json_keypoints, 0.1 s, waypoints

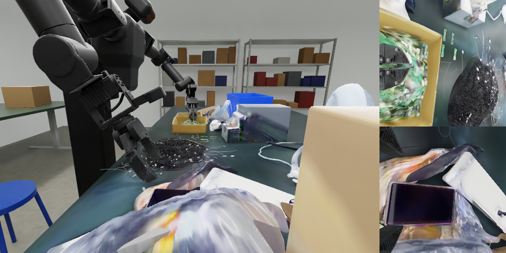R 252 -501 83, 50 6 -86, 10 -99 -1, 108. L 314 274 77, 10 -72 -69, -99 -14 1, 8. Camera 352 -943 323, -5 97 -24, 100 5 0
{"right": {"points": [191.4, -508.5, 186.6, 245.3, -437.8, 83.8, 258.3, -565.1, 82.6]}, "left": {"points": [301.7, 360.9, 159.1, 300.0, 272.3, 77.0, 327.5, 276.3, 76.8]}}

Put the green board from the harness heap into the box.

{"right": {"points": [189.8, -513.9, 186.1, 244.9, -445.4, 82.3, 254.6, -573.0, 82.2]}, "left": {"points": [300.9, 364.9, 155.6, 301.3, 276.8, 73.4, 323.5, 279.8, 73.2]}}
